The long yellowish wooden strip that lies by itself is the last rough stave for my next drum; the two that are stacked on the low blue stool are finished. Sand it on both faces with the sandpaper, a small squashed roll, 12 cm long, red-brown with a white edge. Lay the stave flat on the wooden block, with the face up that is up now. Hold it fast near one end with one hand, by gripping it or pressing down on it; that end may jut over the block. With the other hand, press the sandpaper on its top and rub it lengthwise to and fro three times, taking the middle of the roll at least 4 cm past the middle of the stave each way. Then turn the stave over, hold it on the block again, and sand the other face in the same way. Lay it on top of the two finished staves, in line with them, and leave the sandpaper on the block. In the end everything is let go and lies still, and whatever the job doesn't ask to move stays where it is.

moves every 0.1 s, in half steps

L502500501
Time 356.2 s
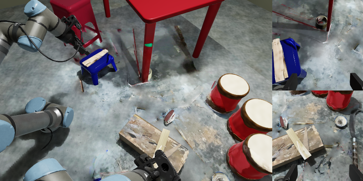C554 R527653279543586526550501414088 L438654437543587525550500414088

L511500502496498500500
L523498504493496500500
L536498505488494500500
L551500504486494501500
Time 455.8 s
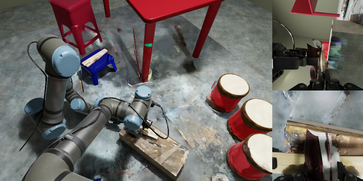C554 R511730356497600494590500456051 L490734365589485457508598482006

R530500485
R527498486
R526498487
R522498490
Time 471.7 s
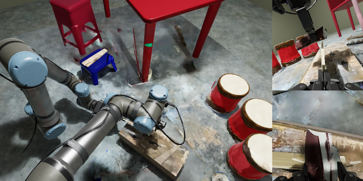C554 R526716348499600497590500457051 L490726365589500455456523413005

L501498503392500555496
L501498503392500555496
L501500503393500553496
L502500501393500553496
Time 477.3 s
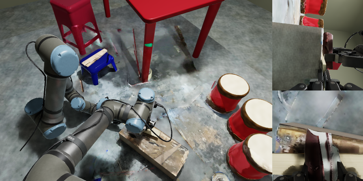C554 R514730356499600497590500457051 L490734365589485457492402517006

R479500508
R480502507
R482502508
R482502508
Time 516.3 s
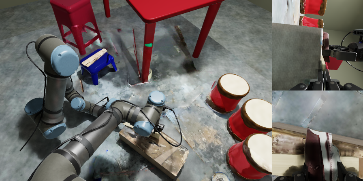C554 R526729350499600497591500458051 L490734366589484457491402517005

R507500500
R506502501
R506500501
R502500501
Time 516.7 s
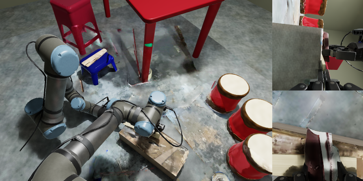C554 R527729350499600497591500458051 L490734366589484457491402517005

R502500501
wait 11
R488500505
R477502507
R466502510500502500490
R467502509
R466500510500504500490
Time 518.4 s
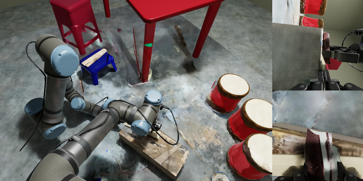C554 R522730352499600497590500457051 L490734366589484457491402517006

R470500508
R469500510
R471502511
R469502514
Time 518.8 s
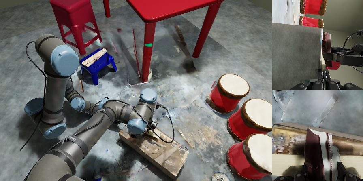C554 R517730354499600497590499457051 L490734366589484457491402517005

R469502514
R474502508
R477502507
R477502507
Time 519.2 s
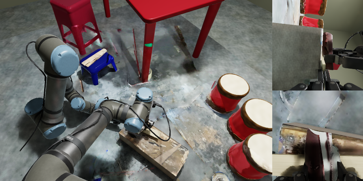C554 R513731356499600497590499457051 L490734366589484457491402517005

R473502510
R476502509
R477502507
R480502507
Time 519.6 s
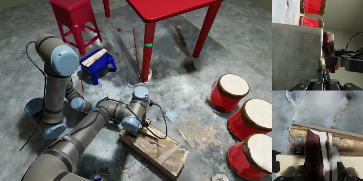C554 R509731358499600497590499456051 L490734366589484457491402517005

R480502507
R481502505
R481502505
R481502505
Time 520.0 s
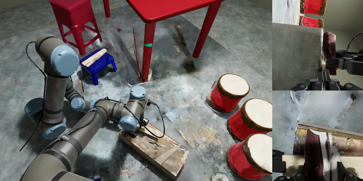C554 R506731360499600497590499456051 L490734366589484457491402517005

R481502505
R483502506
R493502500
R500500496
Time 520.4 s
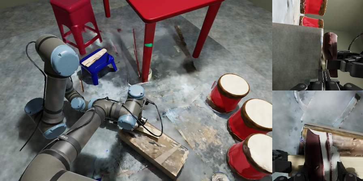C554 R504731361499600497590500456051 L490734366589485457491402517005

R510500492
R513500489
R516498488
R519498488
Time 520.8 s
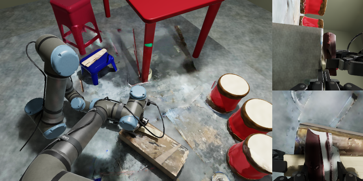C554 R506731359499600497590500456051 L490734366589484457491402517005

R521498487
R524498486
R525498485
R525498485
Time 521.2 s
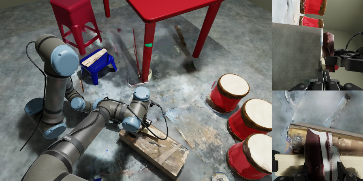C554 R510731357499600497590500456051 L490734366589484457491402517005

R528498484
R530498485
R531498483
R528498484
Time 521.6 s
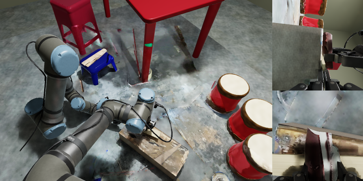C554 R516730355499600497590500456051 L490734366589484457491402517005

R529498482
R519500488
R518500489
R518500489
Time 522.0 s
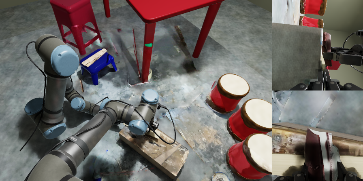C554 R520730353499600497590500456051 L490734366589484457491402517005

R524500486
R521500487
R519500488
R518500489
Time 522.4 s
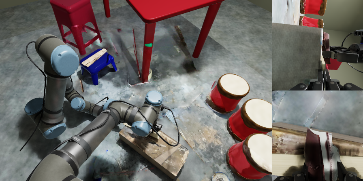C554 R523729351499600497590500456051 L490734366589484457491402517005

R515500490
R514500492
R512500491
R508500493
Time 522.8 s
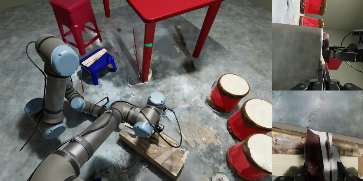C554 R526729350499600497590500456051 L490734366589484457491402517005

R505490496
R501482498
R500472500
R498468499
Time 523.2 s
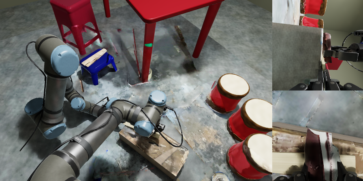C554 R526726349499600497590500456051 L490734366589485457491402517005

R498478499
R498488499
hold
hold
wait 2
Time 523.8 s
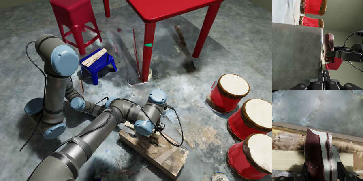C554 R526724349499600497590500456051 L490734366589485457491402518005

hold
hold
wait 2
R508502491500502500490 L497502501502500501540
R515502483500504500490 L495502501503498502540
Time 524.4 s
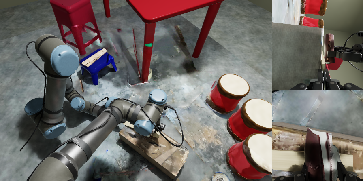C554 R527724348499600497590500456051 L489734366589485457492402517011

R521504475501506498490 L488500505509496505540
R520504474 L484496512515492506540
R520504474500504500490 L483494513518492506540
R520504474 L485496510514494504532
